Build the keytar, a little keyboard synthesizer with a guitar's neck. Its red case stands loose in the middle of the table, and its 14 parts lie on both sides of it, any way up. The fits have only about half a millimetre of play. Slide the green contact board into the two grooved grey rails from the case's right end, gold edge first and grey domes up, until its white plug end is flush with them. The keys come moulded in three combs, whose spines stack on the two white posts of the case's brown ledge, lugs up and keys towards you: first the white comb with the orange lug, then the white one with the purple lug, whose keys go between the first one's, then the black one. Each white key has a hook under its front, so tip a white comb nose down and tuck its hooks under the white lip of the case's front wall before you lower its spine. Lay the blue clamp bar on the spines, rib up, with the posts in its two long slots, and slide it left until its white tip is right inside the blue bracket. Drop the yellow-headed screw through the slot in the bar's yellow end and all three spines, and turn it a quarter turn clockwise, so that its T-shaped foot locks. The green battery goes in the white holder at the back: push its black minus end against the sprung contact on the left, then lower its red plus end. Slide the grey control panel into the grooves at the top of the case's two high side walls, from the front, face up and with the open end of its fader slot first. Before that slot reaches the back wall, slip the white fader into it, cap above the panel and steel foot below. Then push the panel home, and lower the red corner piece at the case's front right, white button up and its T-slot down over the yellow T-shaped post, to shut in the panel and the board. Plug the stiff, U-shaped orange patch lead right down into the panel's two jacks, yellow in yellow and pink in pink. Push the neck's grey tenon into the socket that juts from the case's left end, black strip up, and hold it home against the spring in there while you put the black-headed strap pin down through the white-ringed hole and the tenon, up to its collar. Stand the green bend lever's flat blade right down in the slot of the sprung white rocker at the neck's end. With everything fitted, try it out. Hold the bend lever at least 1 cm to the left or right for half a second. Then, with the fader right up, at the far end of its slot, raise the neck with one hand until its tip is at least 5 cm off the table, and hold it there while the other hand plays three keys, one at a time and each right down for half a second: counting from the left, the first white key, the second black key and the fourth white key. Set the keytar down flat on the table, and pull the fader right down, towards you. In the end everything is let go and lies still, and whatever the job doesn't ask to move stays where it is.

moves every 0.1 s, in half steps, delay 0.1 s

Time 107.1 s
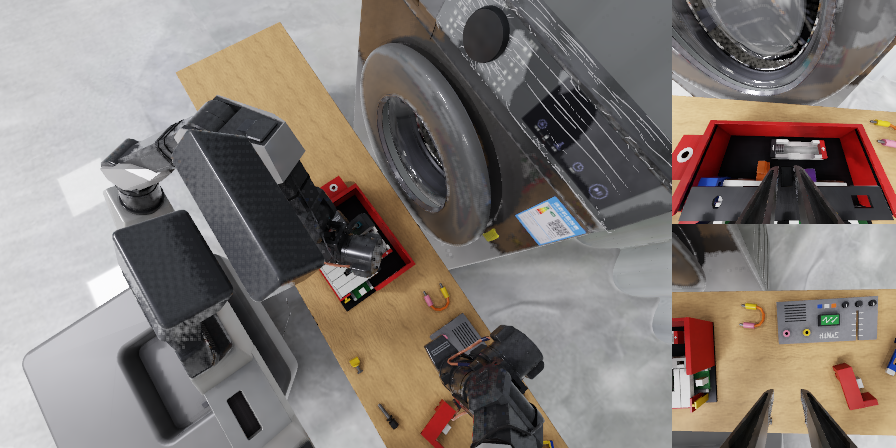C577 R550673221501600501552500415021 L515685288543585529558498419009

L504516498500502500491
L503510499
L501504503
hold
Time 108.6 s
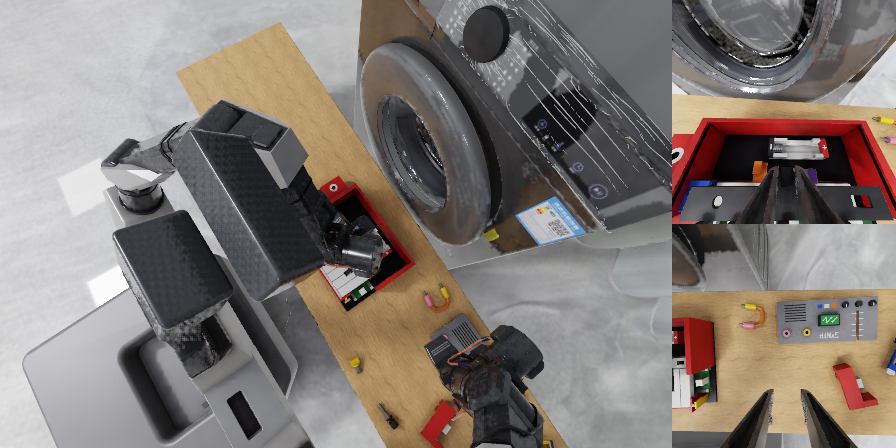C577 R550673221501600501552500415021 L515688288544585529557499418009

L497526501
L496528499
L496524499
L497518501
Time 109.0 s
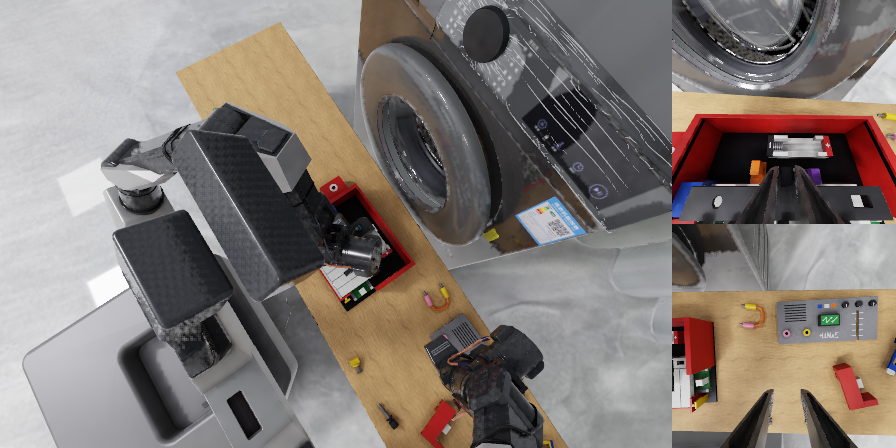C577 R550673221501600501552500415021 L515691288543585529557499418009

L498516499
L498518499
L498514499
L497514501
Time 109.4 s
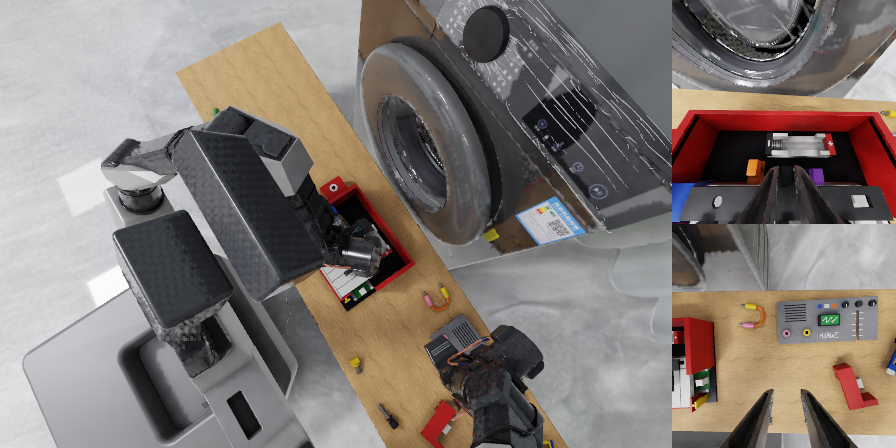C577 R550673221501600501552500415021 L515694288543585529557499418009

L497512501
L498508499
L498504499
hold
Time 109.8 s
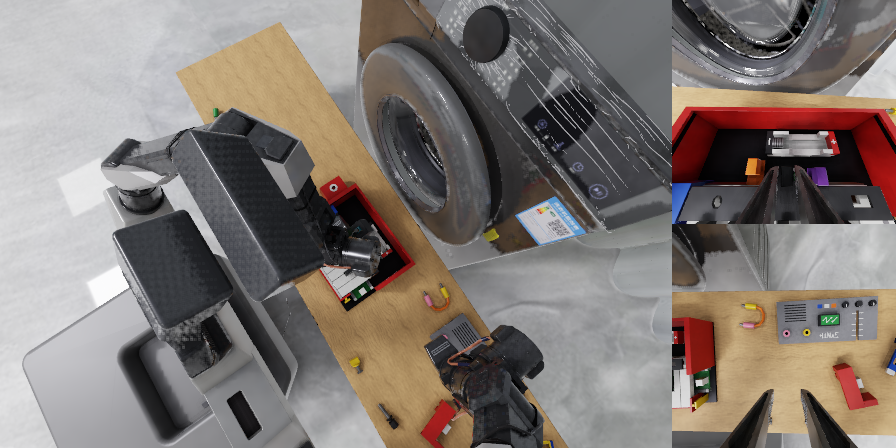C577 R550673221501600501552500415021 L515695288543586529557499418009

L498504499
L498504499
L498504499
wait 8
L500502500
L500504500
L499506502
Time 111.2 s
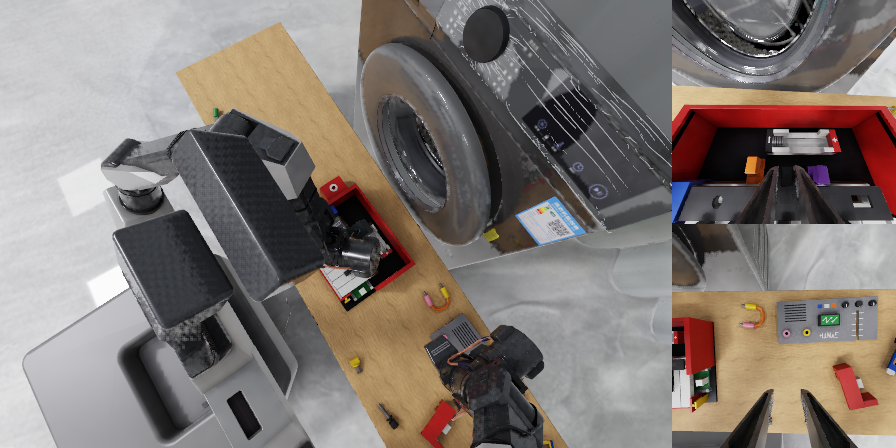C577 R550673221501600501552500415021 L515696288543586529557500418009

L500506500
L500506500
L499508502
L501510503
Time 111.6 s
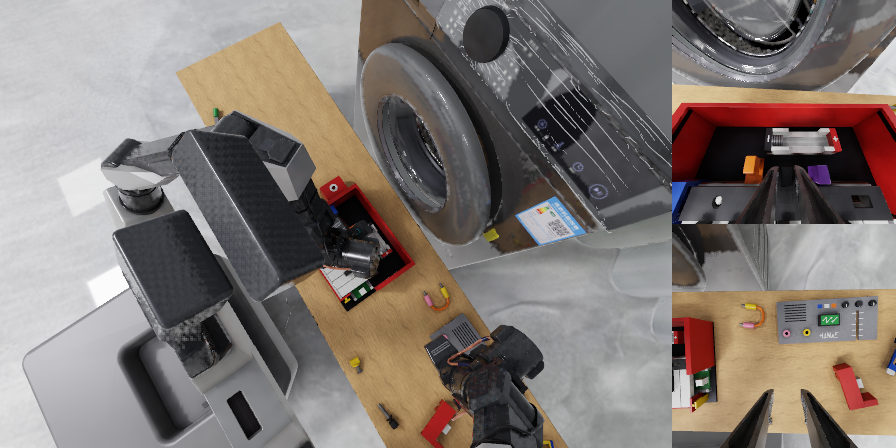C577 R550673221501600501552500415021 L515697287543586529557499418009

L499512502
L500508500
hold
hold
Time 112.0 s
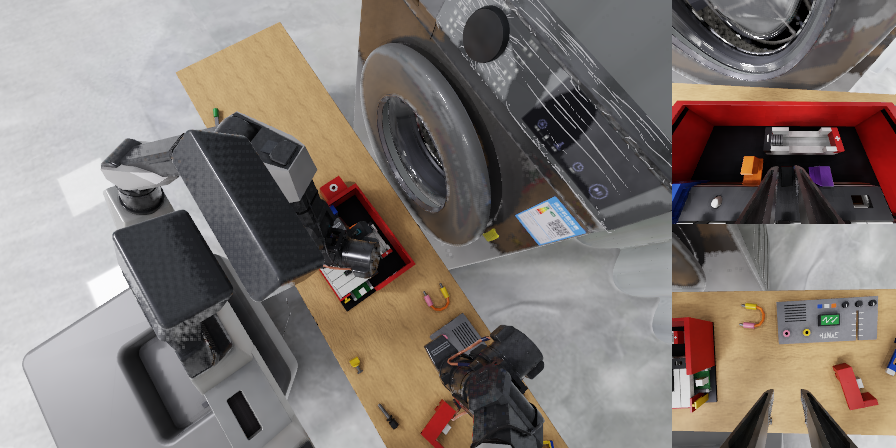C577 R550673221501600501552500415021 L515698287543586529557499418009

hold
hold
L499502502500500500514
L500502500500500500513
L499502502500500500510
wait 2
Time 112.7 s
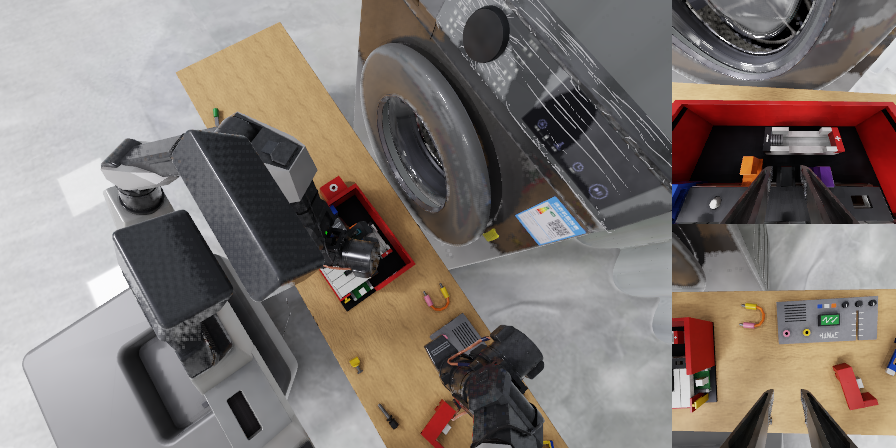C577 R550673221501600501552500415021 L515698288543586529557499418020

hold
L499492497
L498488496
L494482494
L491476492
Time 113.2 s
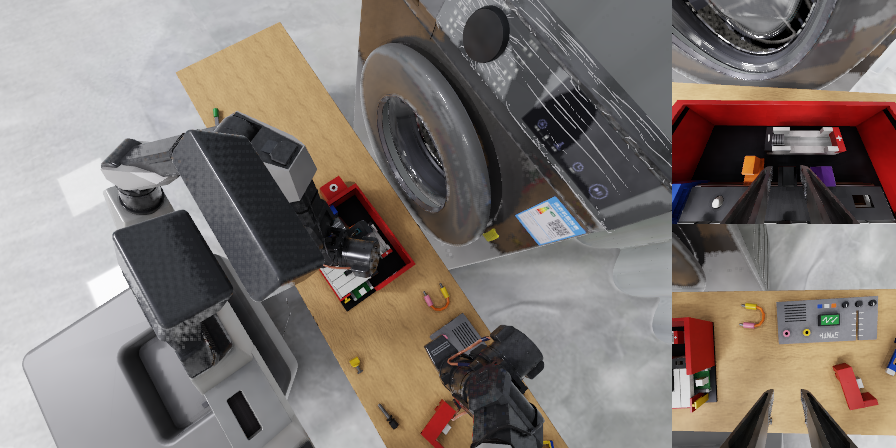C577 R550673221501600501552500415021 L515697288543586529557499418020

L481460485
L474446481
L484460485
L497480491
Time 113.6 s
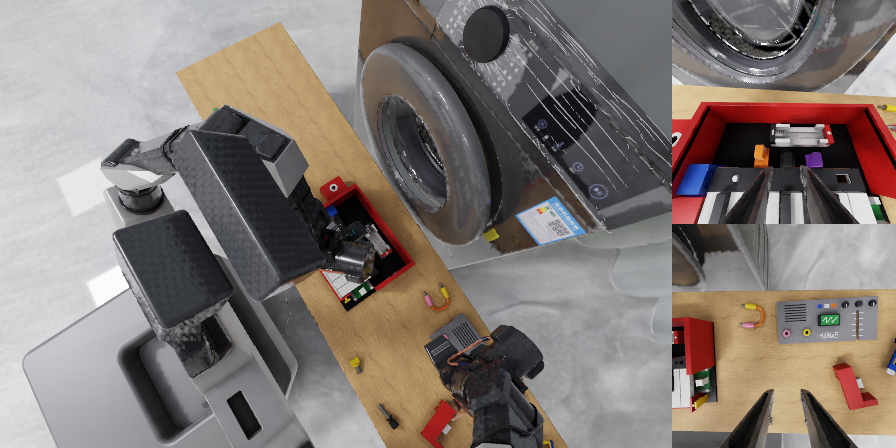C577 R550673221501600501552500415021 L511691285543586529557499418020

hold
hold
hold
hold
hold
